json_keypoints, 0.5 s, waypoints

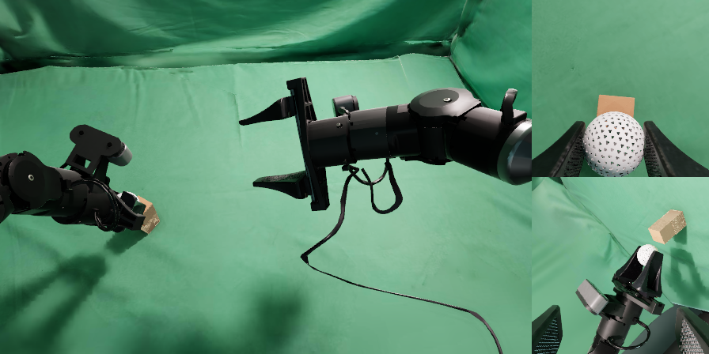R 337 23 210, 23 88 -40, -67 -15 -72, 74. L 340 228 94, 45 -25 -85, -49 -87 -1, 39. Camera 25 33 594, 58 -4 -82, -7 -100 0
{"right": {"points": [308.6, -83.4, 258.4, 368.4, 29.9, 243.9, 304.9, 15.5, 175.7]}, "left": {"points": [285.4, 258.5, 196.6, 325.5, 202.7, 93.9, 354.4, 253.9, 94.3]}}

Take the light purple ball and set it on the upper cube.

{"right": {"points": [308.7, -83.5, 258.4, 368.9, 29.8, 244.3, 304.6, 15.4, 175.5]}, "left": {"points": [300.4, 249.8, 189.7, 342.7, 195.5, 87.7, 368.9, 242.8, 87.8]}}
